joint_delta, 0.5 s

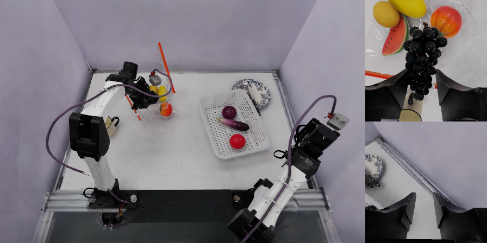R joints -45 37 42 -26 0 0, 189 -492 246, 66 -66 -35, -71 -71 0, 34. L joints -11 108 93 -47 16 38, 430 196 144, 39 -35 -85, -78 -62 -10, 53. Camera -170 2 944, 52 1 -86, 0 -100 -1

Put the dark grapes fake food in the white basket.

R500500500500500500501 L417317328484463691459
